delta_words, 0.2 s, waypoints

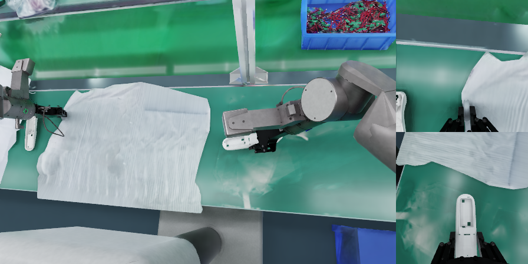R 4 618 170, -50 87 1, -10 -6 99, 34. L -617 683 311, -1 97 26, 100 0 4, 9. Camera 697, -20 93 30, 98 21 0

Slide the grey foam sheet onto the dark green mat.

R right 0 close 34 L left 14 up 2 away 3 tipaway 0 close 9
